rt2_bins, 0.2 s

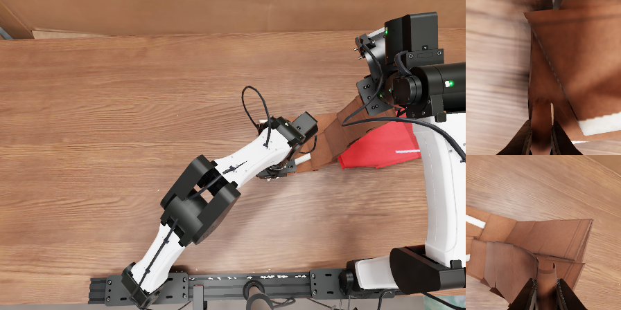R 368 -258 332, 51 -20 -84, 25 -89 37, 11. L 292 -70 21, -1 2 -100, 12 -99 -2, 13. Camera 35 36 906, 33 0 -94, -2 -100 0

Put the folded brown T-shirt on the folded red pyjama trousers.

0 128 128 128 129 129 128 255 128 128 128 128 127 128 255
